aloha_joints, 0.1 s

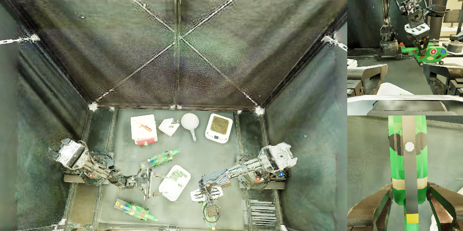R joints 17 0 22 24 71 -91, -175 -171 156, -36 -14 -92, -19 98 -7, 44. L joints -25 1 54 -31 -54 18, -107 35 198, -2 -100 -10, -100 2 -1, 62. Camera -216 -3 1244, 43 1 -90, 3 -100 0
[-0.445, 0.024, 0.940, -0.542, -0.945, 0.307, 0.99, 0.299, -0.006, 0.377, 0.419, 1.231, -1.594, 0.70]

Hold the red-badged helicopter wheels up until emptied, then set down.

[-0.445, 0.024, 0.940, -0.542, -0.945, 0.307, 1.00, 0.274, -0.063, 0.405, 0.420, 1.176, -1.426, 0.00]
